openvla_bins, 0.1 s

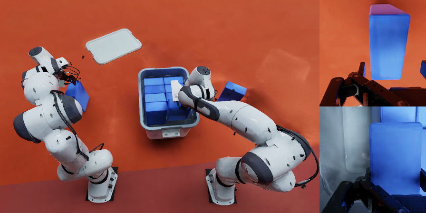R 131 -18 1101, -23 45 86, -9 -89 44, 71. L -629 -155 1170, -2 37 93, -100 -5 0, 88. Camera 1210, 3 -52 -86

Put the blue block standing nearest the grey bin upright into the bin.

127 133 137 128 128 128 92 128 132 134 128 128 128 255
